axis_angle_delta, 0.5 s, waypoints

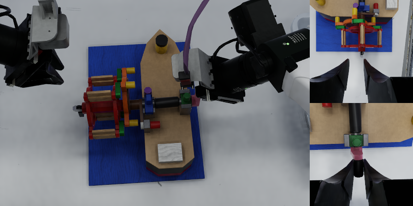R 312 -96 142, 3 62 -78, 99 10 12, 16. L 300 168 252, 7 -76 -65, -100 -9 0, 24. Camera 4 4 860, 37 0 -93, 2 -100 1

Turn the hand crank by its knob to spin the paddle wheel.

right position: -0.2 0.6 -0.2; rotation: 0.82 -0.46 0.35 0.1; gripper: 0.1
left position: 0.0 0.0 0.0; gripper: 2.4
